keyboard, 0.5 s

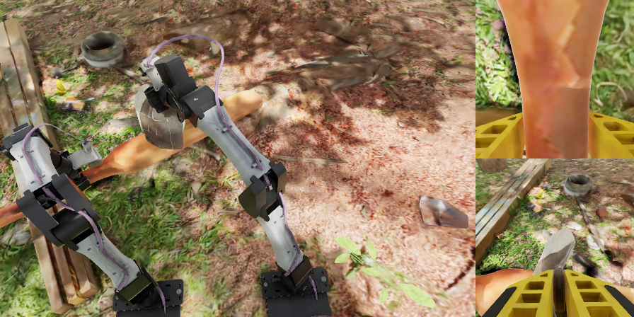R -245 542 608, -65 42 63, 69 0 72, 8. L -495 753 447, 11 97 20, 61 9 -79, 47. Camera 918, -1 82 57, 100 1 0

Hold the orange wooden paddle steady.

R> x8 L> x8
